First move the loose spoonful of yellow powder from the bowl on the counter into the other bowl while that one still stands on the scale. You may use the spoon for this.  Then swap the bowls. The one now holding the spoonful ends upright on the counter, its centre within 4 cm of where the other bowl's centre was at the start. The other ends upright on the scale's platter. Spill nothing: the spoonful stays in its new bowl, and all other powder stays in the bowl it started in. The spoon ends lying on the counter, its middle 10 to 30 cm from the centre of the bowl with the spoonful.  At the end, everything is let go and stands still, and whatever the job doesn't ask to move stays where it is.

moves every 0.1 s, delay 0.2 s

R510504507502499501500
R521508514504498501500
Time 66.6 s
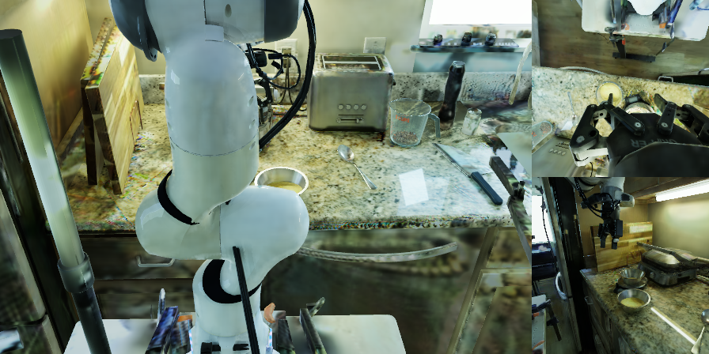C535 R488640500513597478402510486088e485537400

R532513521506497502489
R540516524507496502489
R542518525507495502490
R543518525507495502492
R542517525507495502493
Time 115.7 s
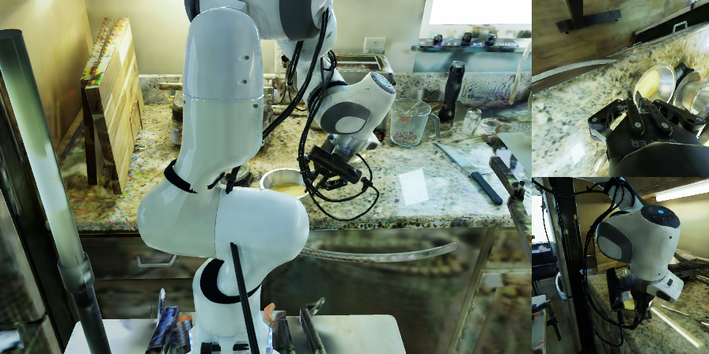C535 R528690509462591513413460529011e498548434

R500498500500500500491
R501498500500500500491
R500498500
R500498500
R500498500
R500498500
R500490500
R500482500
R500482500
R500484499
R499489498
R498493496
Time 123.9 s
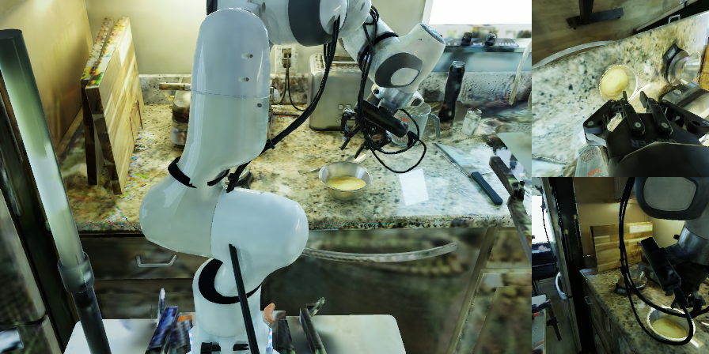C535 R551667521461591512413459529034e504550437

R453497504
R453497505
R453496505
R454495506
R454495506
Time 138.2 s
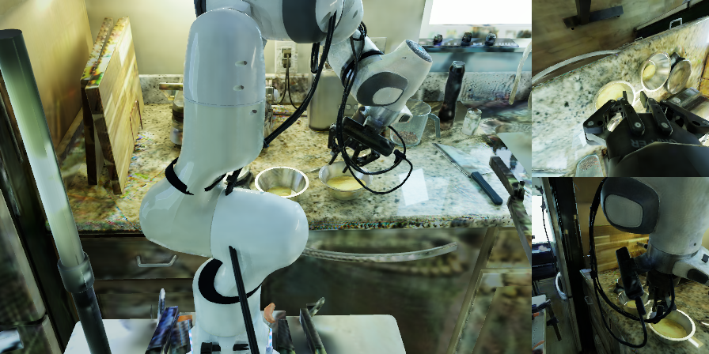C535 R547672511463591516413459529034e502546429

R544508507497498501500
R534507507497498502500
R528508507497498502500
R523509506498498502500
R521509505498498501500
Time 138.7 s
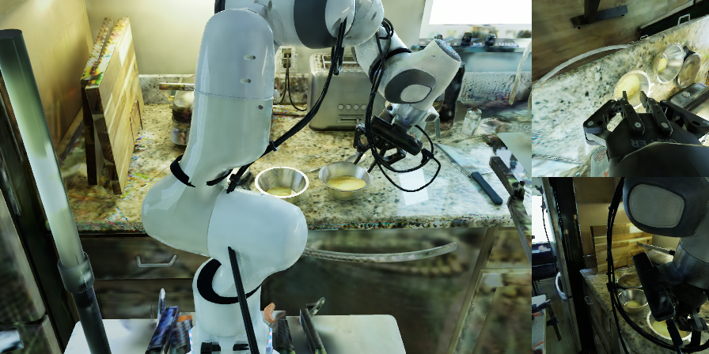C535 R562673513463592515413460530034e508551436

R518509504
R515508504
R513507504
R512506504
R511506504
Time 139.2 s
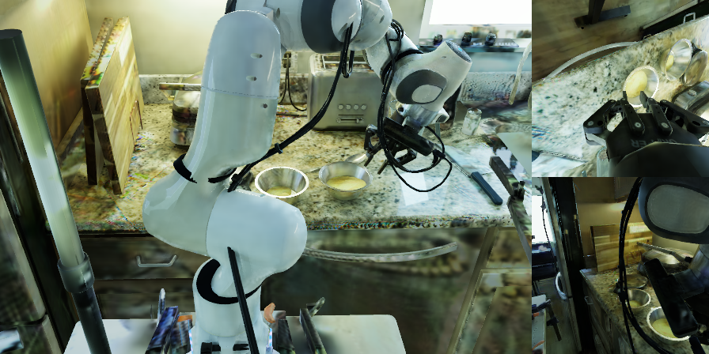C535 R568674514464592514413461530034e511554439

R511506503500498503500
R508505503500498503500
R505505503
R503504503
R501503504
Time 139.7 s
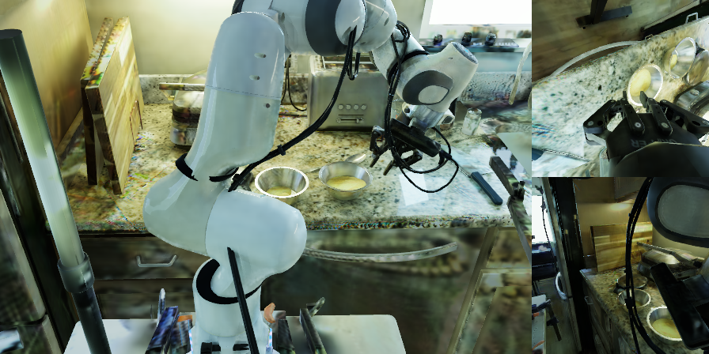C535 R572675514463592513413461529034e512556441

R500503504
R500502503
R501503503
R501502502
R501502501
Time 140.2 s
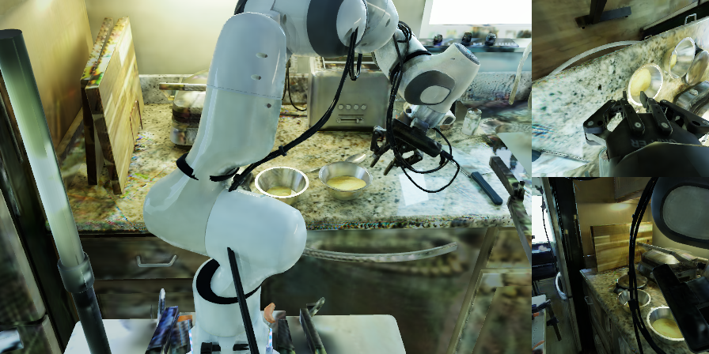C535 R572676514462592513413460529034e513557442

hold
hold
hold
hold
hold
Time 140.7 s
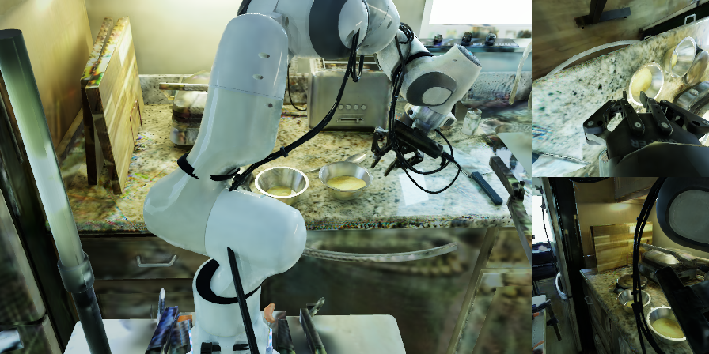C535 R572677515461591513413459528034e514559443

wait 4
R494512502
R489525504
R486533505
R487539504
R491534503
R494527502
R498517501
R500510501
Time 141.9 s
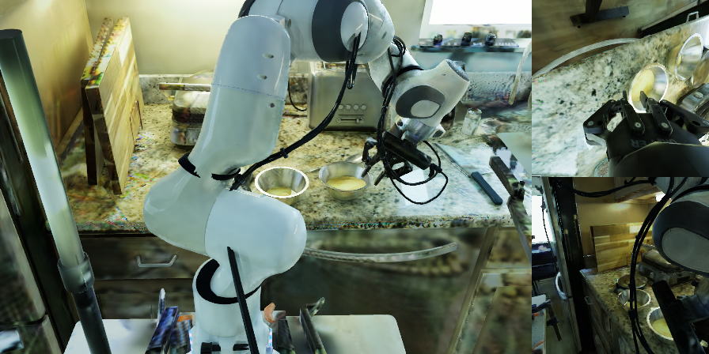C535 R567686517459590512414457528034e514561446

R501506500
R501504500
R500504499
R499503499
R499501500500500499466
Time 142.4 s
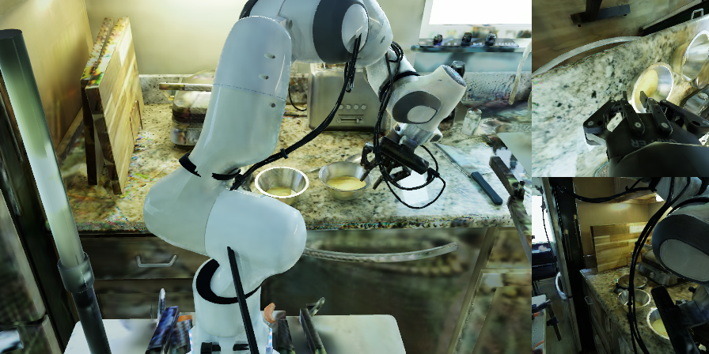C535 R567689517460591513414458528034e515562447

R499500500500500499466
R499499500500500499468
R500498500500501500477
R500498499500501500486
R500497499500501500491
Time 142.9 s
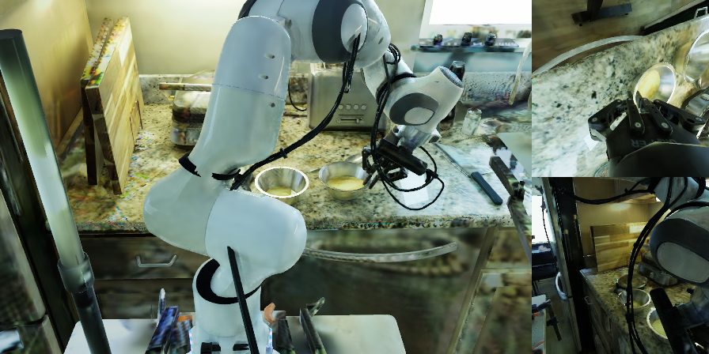C535 R567690517461591513413459528011e514562447

R500497499500500500491
R500497499500500500491
R500497499
R500498499
R499498500
R499498500
R499486500
R500474500
R500462499
R498455497
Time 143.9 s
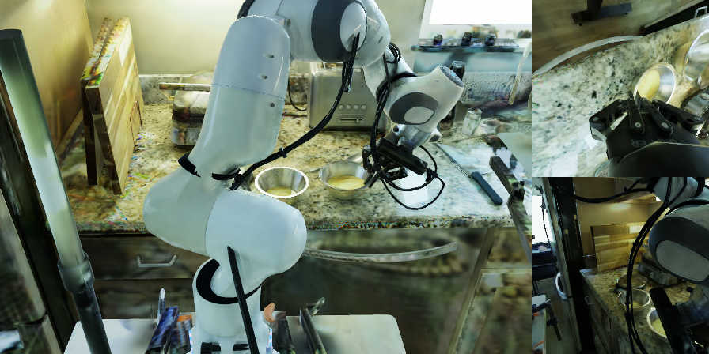C535 R567688517462591514413460528009e514561446

R497452496
R497452495497501501491
R497467495496501501491
R498481495496501501491
R498494495496500501491
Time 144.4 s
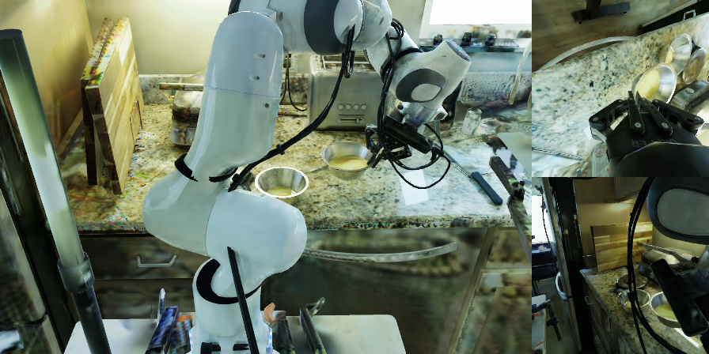C535 R567673518462591515413459527009e511556441

R499501495496500501491
R499503495496500501491
R500502496496500501491
R501502498497500500491
R502501500
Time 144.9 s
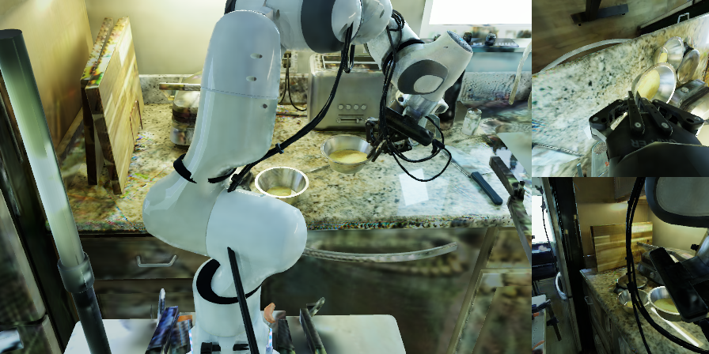C535 R567669517462591515413459528009e510554439

R502501501
R502500502
R502500503
R502500503
R502501502
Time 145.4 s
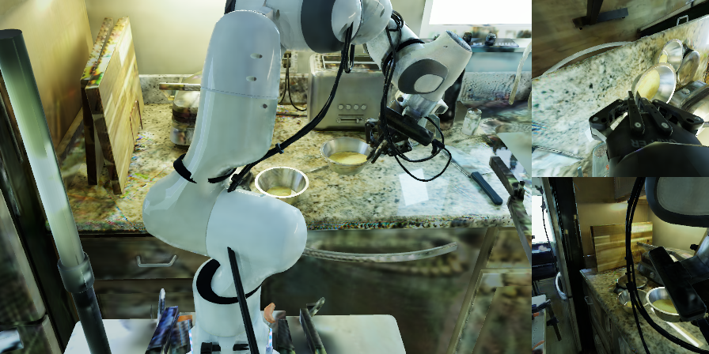C535 R566669516462591513413460529009e510554439

R501502501
hold
hold
hold
hold
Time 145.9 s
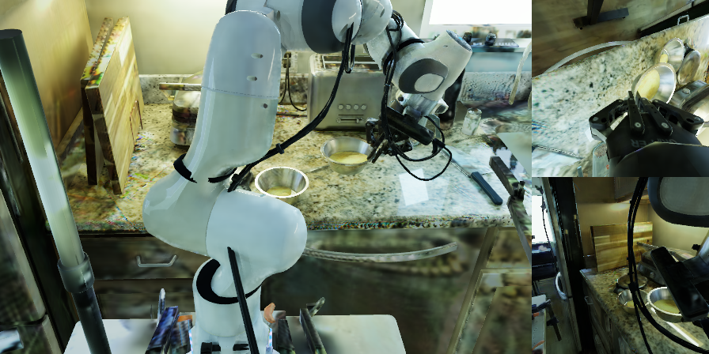C535 R567670517462592512413460529009e510554439

hold
R486499503
R471499506
R457499509
R448499510
R446498508
R459496503
R460495501502502499491
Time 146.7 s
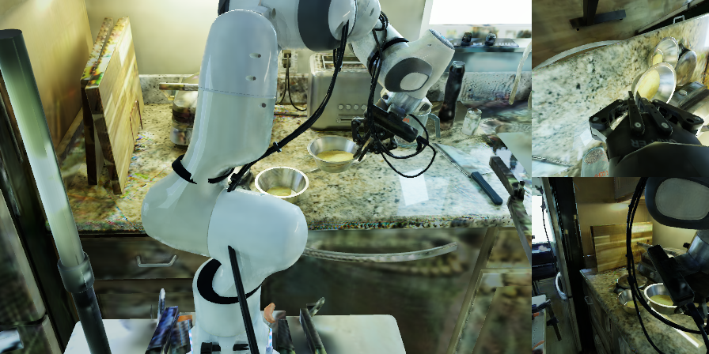C535 R557671521461591510413459528009e508553440

R459495500502502499491
R454496502502502499491
R462496501502502499491
R460496501502502499491
R458496502503502499491
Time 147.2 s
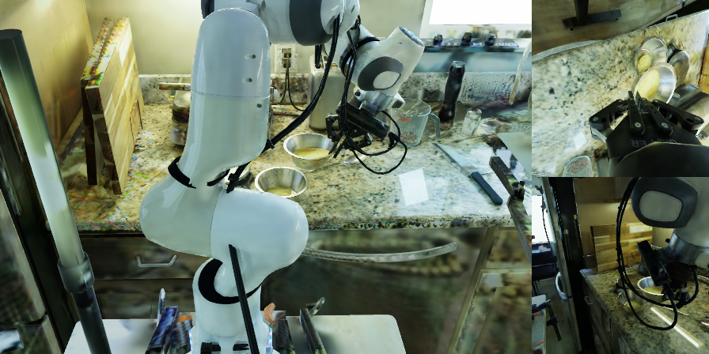C535 R542671524460591510413459528009e502550437

R453497503503502499491
R462497501503502499491
R460496502503502500491
R458496503503503500491
R454496504503503500491
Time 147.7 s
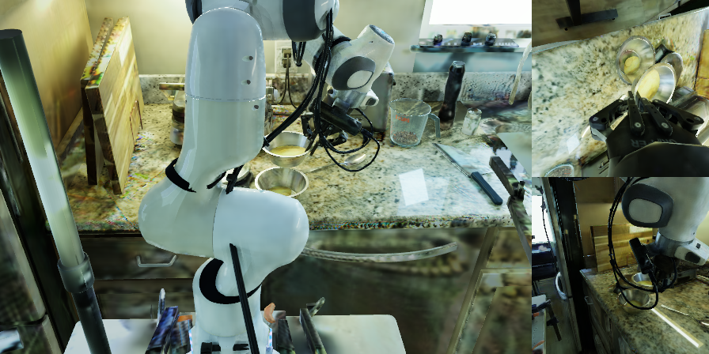C535 R528671527461592510413460528009e498548435

R462496503503503500491
R460496503503503500491
R459496503503503500491
R454496505503503500491
R463496502503502500491
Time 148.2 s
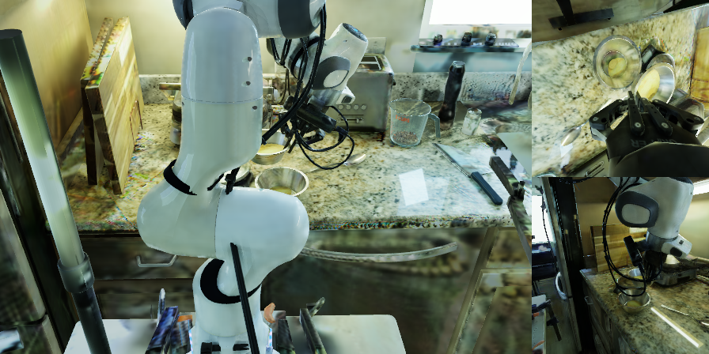C535 R514671530461592510413460528009e495547433

R461496503503502500491
R460496503503503500491
R455497505503503500491
R464497502503503500491
R468504501502503500491
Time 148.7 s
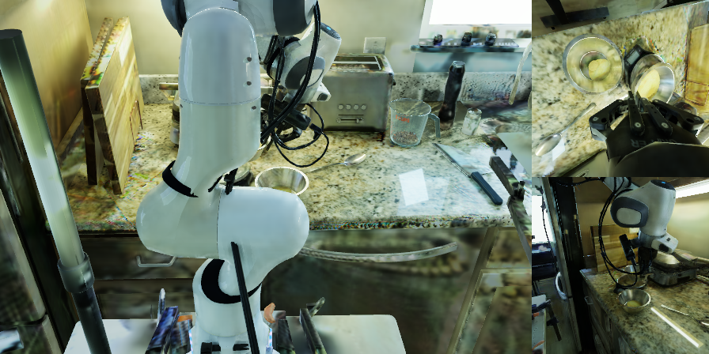C535 R499671534461592510413460528009e491546433

R474509500502503500491
R477513500502503500491
R479514501502502500491
R486512501502502500491
R492513500502503500491
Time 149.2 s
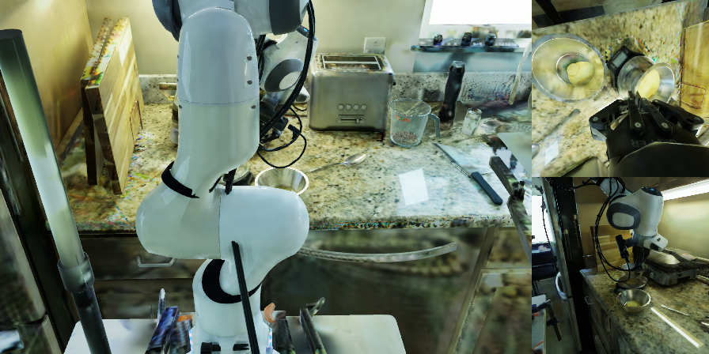C535 R487673535461592510413460528009e489546433

R497514500502503500491
R498514499502503500491
R498514499
R498513499
R498513499
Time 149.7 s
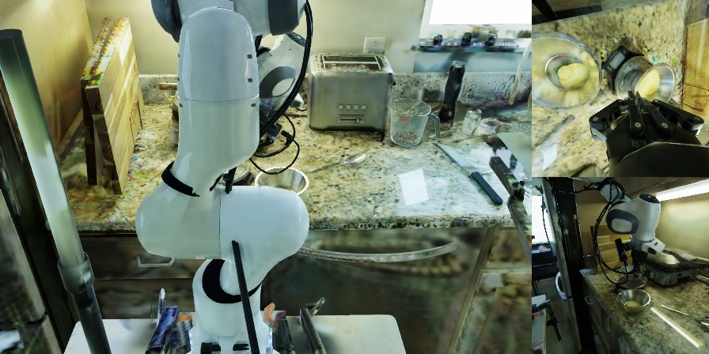C535 R484677536461592510413460529009e488547436

R499512499503500499491
R499510499503500499491
R500507499503500500491
R500504499503500500491
R500502499504500500491
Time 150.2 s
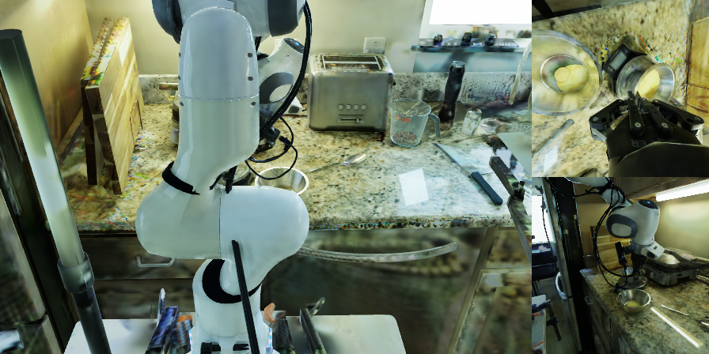C535 R484681536461592510413460530009e488548438

R501501499504500500491
R500501499503500500491
R500502498
R500501497
R500500498
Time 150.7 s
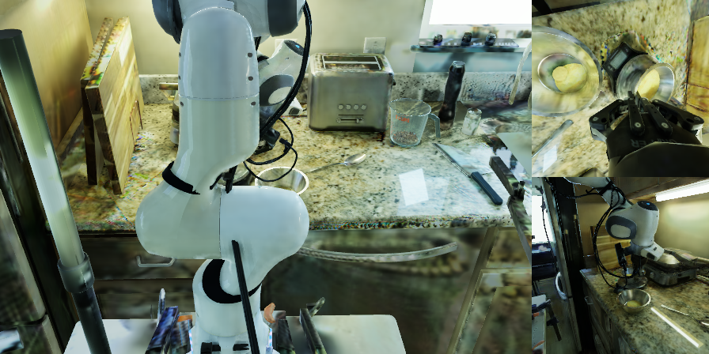C535 R484681536461591512414459530009e488549438

R500500497
R500500497
R500500497
R500500497
R500500498
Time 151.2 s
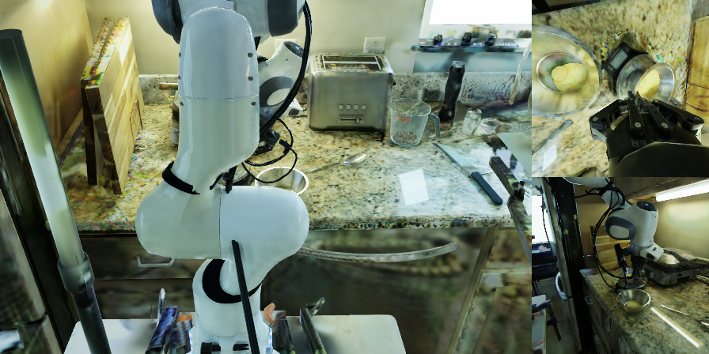C535 R484682536461591513413459529009e487548438

hold
hold
hold
hold
R500499500500500500525
R500499500500500500525
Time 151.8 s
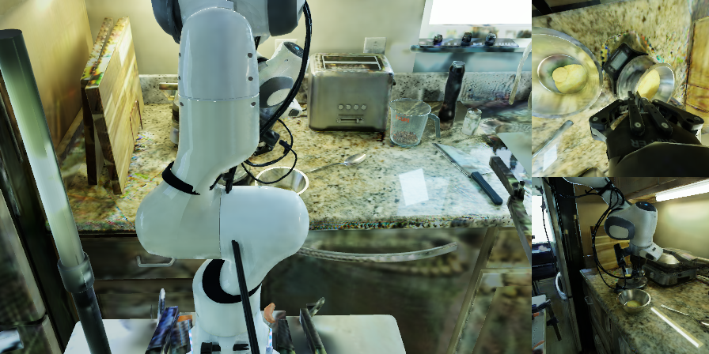C535 R484682535461591513414459529009e487548437

R500499500500500500524
R500499500500500500516
R501499500500500500507
hold
hold
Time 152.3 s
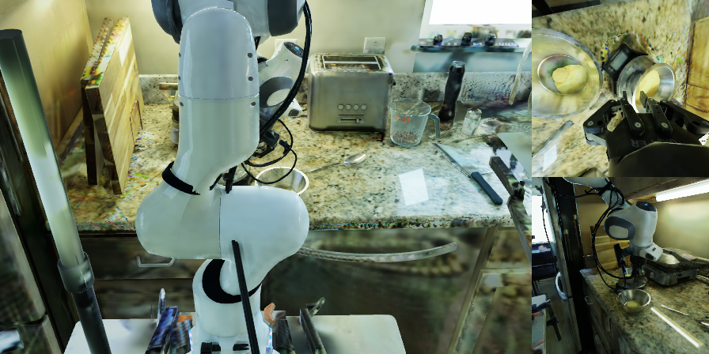C535 R484682535461591513414459529034e488548437

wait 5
R505487498
R510474496
R516458492499499497500
R520446489498500495500
R521438485496501492500
R519435481495502489500
